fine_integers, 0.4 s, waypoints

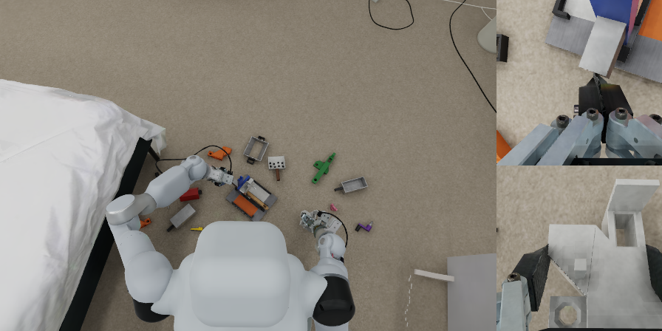R 306 -301 59, 54 13 -83, -40 -83 -39, 69. L 477 71 71, 8 -49 -87, -92 30 -26, 0. Camera 43 -14 1495, 34 0 -94, 1 -100 0
30612,-30073,5869,-26616,7351,-7347,6895,47737,7058,7136,16028,-23495,6866,0

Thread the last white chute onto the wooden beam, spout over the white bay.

31659,-27227,6328,-24776,10692,-5444,5642,47730,7075,7117,16047,-23493,6880,48
